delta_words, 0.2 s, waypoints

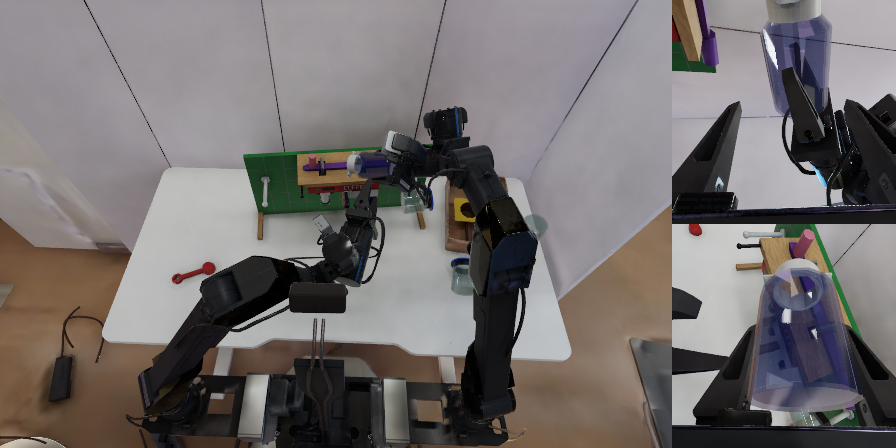R 89 644 595, -77 51 39, 24 -34 91, 60. L 76 661 530, 29 -20 93, -24 -96 -13, 79. Camera 992, 0 82 57, 100 0 0

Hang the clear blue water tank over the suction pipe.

R left 15 down 12 away 7 tipnear 4 ccw 3 tipleft 6 close 41 L right 0 open 1
